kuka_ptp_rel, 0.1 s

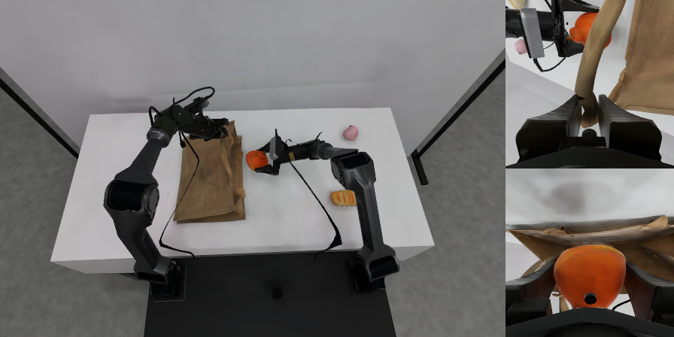R joints 10 146 -89 -92 -58 46, 426 11 85, 6 90 -44, -100 8 2, 76. L joints -11 104 -86 -33 54 1, 420 133 280, 31 -52 -80, 1 84 -54, 16. Camera -144 33 1092, 47 0 -88, -2 -100 -1

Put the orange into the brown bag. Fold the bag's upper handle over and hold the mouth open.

R: PTP_REL {A1 0.49, A2 0.59, A3 -0.52, A4 0.87, A5 0.02, A6 -0.39}
R: GRIP(35.5)
L: GRIP(8.8)
